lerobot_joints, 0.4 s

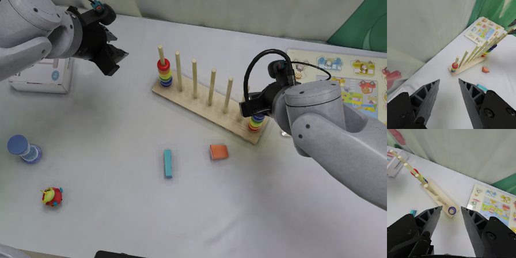R joints -16 -28 7 -122 124 43 -53, 425 -126 224, 45 20 -87, 41 -91 0, 38. L joints -36 -32 47 -108 -97 40 -7, 456 166 260, 36 -36 -86, -71 -70 0, 38. Camera 81 -39 1092, 28 4 -96, 16 -99 0
{"right_j1.pos": -16.4, "right_j2.pos": -27.6, "right_j3.pos": 7.1, "right_j4.pos": -122.3, "right_j5.pos": 123.6, "right_j6.pos": 43.0, "right_j7.pos": -52.7, "right_grip.pos": 48, "left_j1.pos": -36.2, "left_j2.pos": -31.7, "left_j3.pos": 47.2, "left_j4.pos": -108.4, "left_j5.pos": -97.1, "left_j6.pos": 39.9, "left_j7.pos": -6.8, "left_grip.pos": 48}

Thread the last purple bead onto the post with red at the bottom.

{"right_j1.pos": -15.0, "right_j2.pos": -17.8, "right_j3.pos": 8.7, "right_j4.pos": -129.8, "right_j5.pos": 126.0, "right_j6.pos": 45.0, "right_j7.pos": -51.6, "right_grip.pos": 48, "left_j1.pos": -36.2, "left_j2.pos": -31.7, "left_j3.pos": 47.2, "left_j4.pos": -108.4, "left_j5.pos": -97.1, "left_j6.pos": 39.9, "left_j7.pos": -6.8, "left_grip.pos": 48}
